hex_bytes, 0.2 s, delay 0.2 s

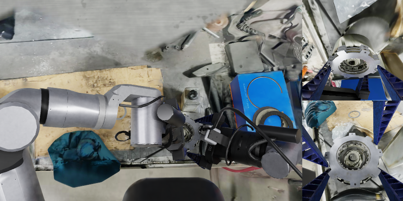R 122 912 136, -75 61 25, 32 0 95, 100. L 91 879 144, 32 95 3, -11 0 99, 103. Camera 944, 0 96 27, 100 0 0

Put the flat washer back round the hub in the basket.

81A8107487F97E27FA00096E88A6BF7F88717EB000
